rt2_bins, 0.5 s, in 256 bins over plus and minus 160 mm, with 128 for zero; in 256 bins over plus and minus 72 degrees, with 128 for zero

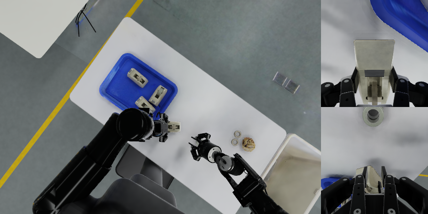R 280 -65 128, -6 42 -91, -99 -14 0, 29. L 266 74 77, 17 -30 -94, 84 54 -2, 50. Camera 306 148 1003, 3 2 -100, 56 -83 0

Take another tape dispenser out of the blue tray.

0 128 128 128 128 128 128 169 127 109 115 128 127 106 234
